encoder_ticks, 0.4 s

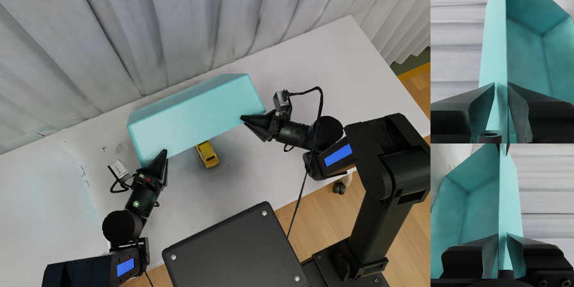R joints -10 123 33 91 -59 93, 399 -164 209, 66 76 1, -1 0 100, 12. L joints -16 120 31 89 31 -90, 393 43 210, 69 -73 1, 2 0 -100, 13. Camera 186 7 844, 28 -12 -95, -40 -92 0
1932,3442,2420,3089,1374,3105,12,1861,3408,2401,3061,2405,1022,13

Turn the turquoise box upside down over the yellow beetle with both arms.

1931,3446,2420,3085,1372,3109,67,1861,3407,2399,3047,2406,1022,68
